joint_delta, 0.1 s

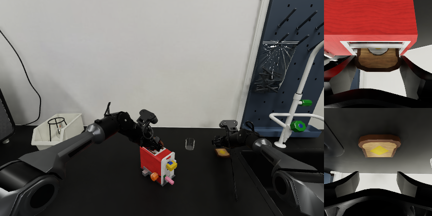R joints -4 145 -124 13 27 -17, 664 -332 59, 76 5 -65, -6 100 0, 75. L joints -23 132 -122 -20 45 29, 539 20 146, 53 -52 -66, 70 71 0, 67. Camera -1 -16 531, 92 0 -39, 0 -100 0

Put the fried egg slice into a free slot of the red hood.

R500500500500500500501 L500501506492497510459
